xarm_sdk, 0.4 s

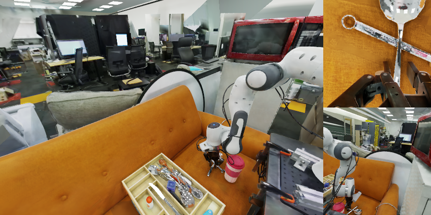R 425 -91 70, -15 1 -99, -99 3 15, 31. Camera 324 594 907, 55 -68 -50, -79 -61 -3
arm.set_servo_cartesian([424.6, -91.1, 70.3, 171.5, 0.4, -91.9])
arm.set_gripper_position(302)

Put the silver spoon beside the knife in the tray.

arm.set_servo_cartesian([423.4, -90.6, 71.2, 171.4, 0.4, -91.9])
arm.set_gripper_position(275)
